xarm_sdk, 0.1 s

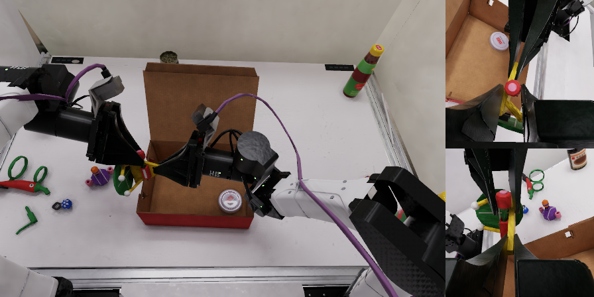R 256 110 189, 18 98 6, 87 -13 -47, 7. L 269 149 214, -5 -94 -34, -84 -14 53, 24. Camera -1 5 702, 51 -4 -86, -2 -100 4
right.set_servo_cartesian([255.8, 109.8, 189.0, -83.3, -62.0, -16.2])
right.set_gripper_position(64)
left.set_servo_cartesian([268.5, 149.4, 214.4, 122.6, -51.4, -29.6])
left.set_gripper_position(234)

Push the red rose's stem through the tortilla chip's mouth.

right.set_servo_cartesian([250.2, 107.8, 173.2, -89.7, -60.1, -9.6])
right.set_gripper_position(0)
left.set_servo_cartesian([272.5, 151.5, 220.2, 119.8, -51.3, -26.4])
left.set_gripper_position(226)
